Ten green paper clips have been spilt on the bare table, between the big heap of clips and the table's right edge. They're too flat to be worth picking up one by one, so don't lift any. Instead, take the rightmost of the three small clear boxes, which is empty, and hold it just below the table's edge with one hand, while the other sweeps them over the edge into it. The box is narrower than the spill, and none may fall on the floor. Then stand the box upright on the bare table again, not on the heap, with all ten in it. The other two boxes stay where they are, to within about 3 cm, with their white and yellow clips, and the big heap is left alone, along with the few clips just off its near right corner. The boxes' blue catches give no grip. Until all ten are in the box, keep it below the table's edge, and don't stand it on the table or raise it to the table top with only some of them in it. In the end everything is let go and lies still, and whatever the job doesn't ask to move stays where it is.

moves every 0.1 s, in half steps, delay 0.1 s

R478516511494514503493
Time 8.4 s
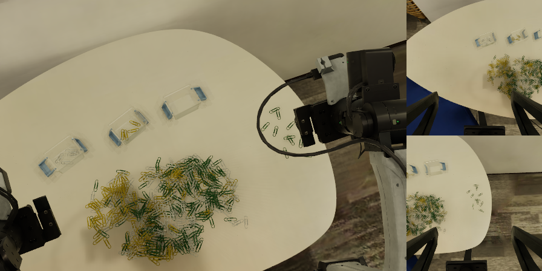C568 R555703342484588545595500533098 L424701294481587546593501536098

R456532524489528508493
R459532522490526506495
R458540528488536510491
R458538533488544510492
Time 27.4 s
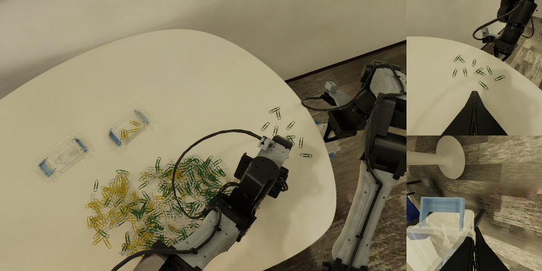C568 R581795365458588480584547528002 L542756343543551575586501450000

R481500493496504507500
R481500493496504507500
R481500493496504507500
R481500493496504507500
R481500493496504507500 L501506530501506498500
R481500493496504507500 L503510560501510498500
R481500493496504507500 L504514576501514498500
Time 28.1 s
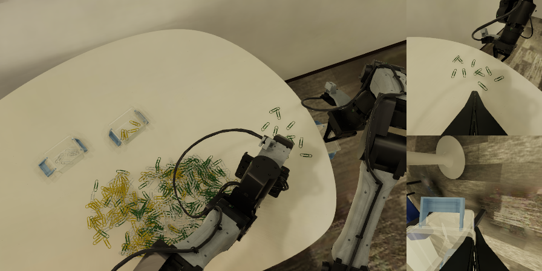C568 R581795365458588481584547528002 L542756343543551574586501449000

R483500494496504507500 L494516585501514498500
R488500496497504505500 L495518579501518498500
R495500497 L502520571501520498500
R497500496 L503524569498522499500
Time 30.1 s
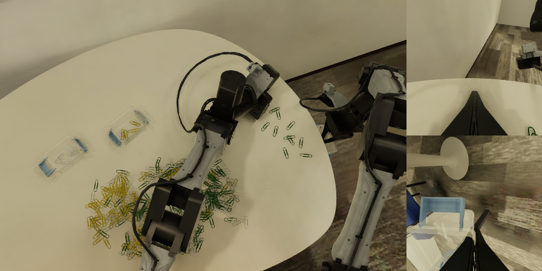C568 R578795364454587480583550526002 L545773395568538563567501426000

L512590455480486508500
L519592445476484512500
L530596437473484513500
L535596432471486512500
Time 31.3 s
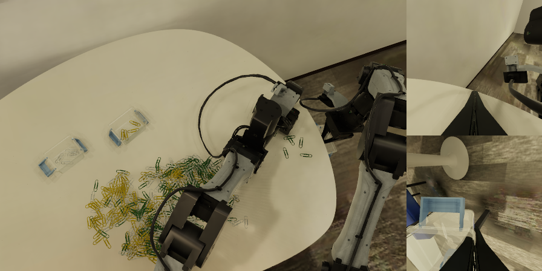C568 R578795364454587480583550526002 L558772387553531579582503443000

L520598440471482517500
L518598444471482517500
L517598446473482518500
L518596448473482518500
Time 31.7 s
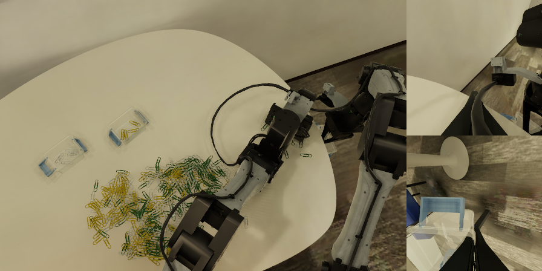C568 R578795364454587480583550526002 L564772383548531582586502449000

L518596453473480518500
L516596456476480517500
L510594463478478516500
L507594465478478516500
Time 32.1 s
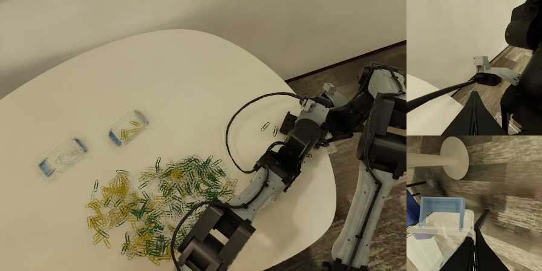C568 R578795364454587480583550526002 L571772378542533585589502455000

L506594467477478518500
L508594466479478519500
L488548471477484518500
L469502477477488518500
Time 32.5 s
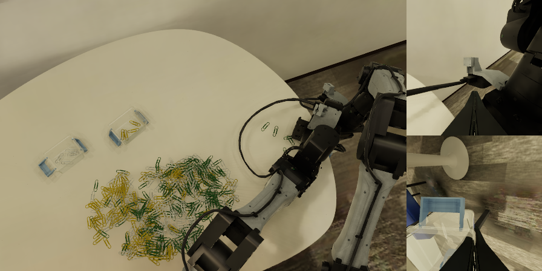C568 R578795364454587480583550525002 L576772377534533588593502463000

L434472484477494515500
L409440493479496514500
L410432474485500508500
L418428462491504500500
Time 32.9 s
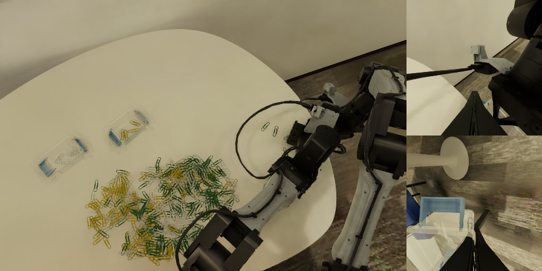C568 R579795364454587480583550525002 L572773373530543585593505464000

L439440448496508498500
L458444438500512496500
L466448431501514494500
L467446433501512494500
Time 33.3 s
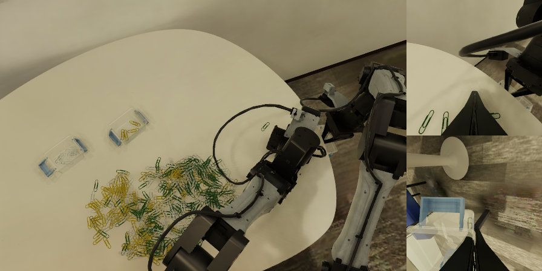C568 R579795364454587480583550525002 L558768364530550581592505462000

L467438433504512493500
L468434436505514491500
L468440436504514493500
L480448456505510494500
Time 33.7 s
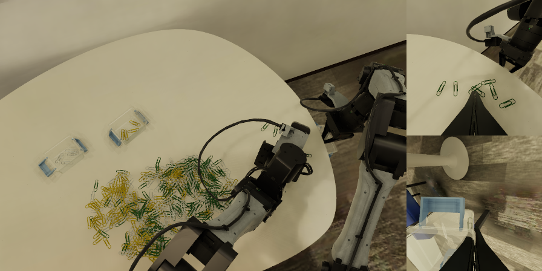C568 R579795364454587480583550525002 L551765353535552578590504457000

L483456464505508494500
L483464467503506495500
L479470462502506496500
L481466468502506496500
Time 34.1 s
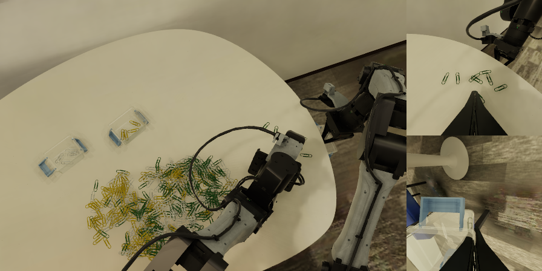C568 R579795364454587480583550525002 L548763347539552576588503453000

L485462472504506497500
L488464476504506497500
L487468477504504497500
L485474477
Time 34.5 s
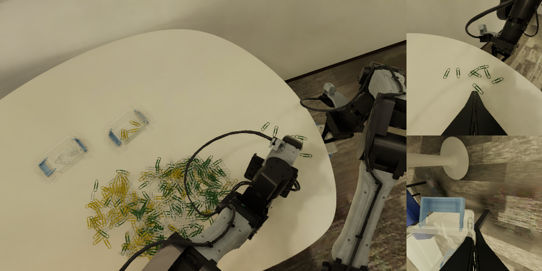C568 R579795364454587480583550525002 L547761344541552575587502451000

L485474477502504496500
L488474480
L492472485
L494474490
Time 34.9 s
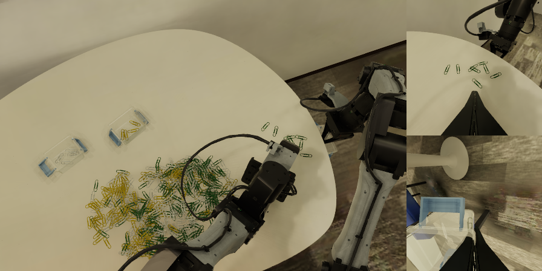C568 R579795364454587480583550525002 L545761341542553574587502450000

L493476492
L491478491
L491478491
L491478491
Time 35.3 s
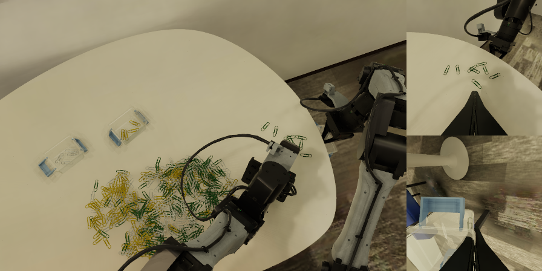C568 R579795364454587480583550525002 L546760341542552574587501450000

L492476494
L492476494
L493476492
L492476494
L492476494
L492476494
L492476494
R508500472500506500500 L492492512508490497500
R516500443500512500500 L495508531513478497500
R519498445501514498500 L497518537512476499500
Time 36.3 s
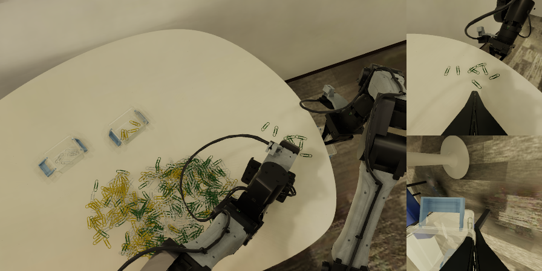C568 R578796361453586478583551524002 L545758342542550575587501451000

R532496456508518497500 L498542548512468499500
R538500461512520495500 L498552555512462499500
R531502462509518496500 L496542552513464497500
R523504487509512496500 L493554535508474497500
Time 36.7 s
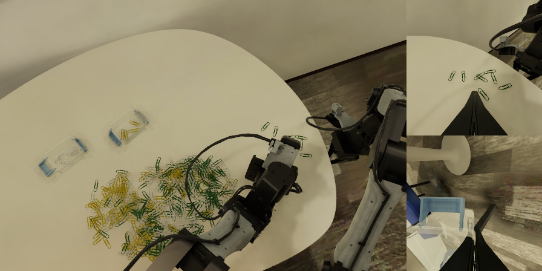C568 R580794350452585480584552517002 L546762347534546582591504459000

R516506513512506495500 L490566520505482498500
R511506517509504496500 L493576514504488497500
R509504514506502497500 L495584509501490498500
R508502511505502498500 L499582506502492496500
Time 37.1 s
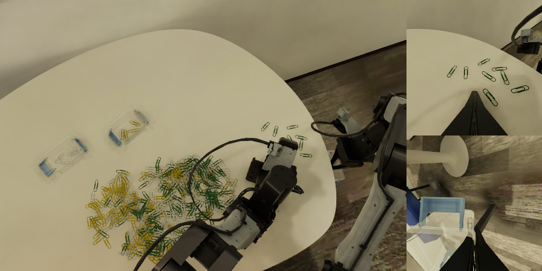C568 R582795347451586484585551514002 L546772350527543586594506467000

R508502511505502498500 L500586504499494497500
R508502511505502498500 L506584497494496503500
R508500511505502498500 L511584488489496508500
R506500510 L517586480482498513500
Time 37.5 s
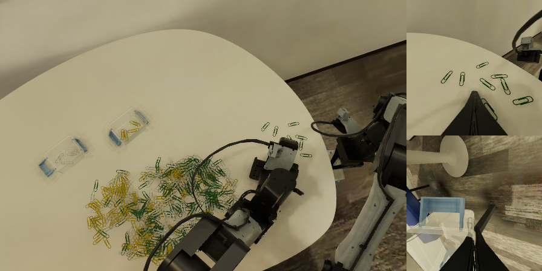C568 R582795347451586484585551514002 L549773354529534590595502469000

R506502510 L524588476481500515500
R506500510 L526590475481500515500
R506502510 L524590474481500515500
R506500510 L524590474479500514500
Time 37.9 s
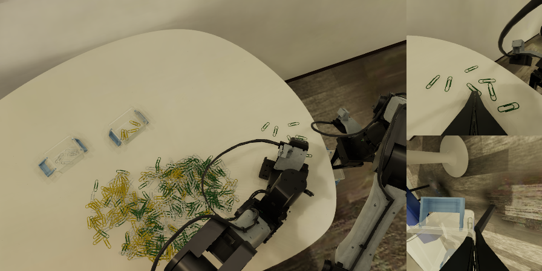C568 R582795347451586484585551514002 L554772354529533590595502468000

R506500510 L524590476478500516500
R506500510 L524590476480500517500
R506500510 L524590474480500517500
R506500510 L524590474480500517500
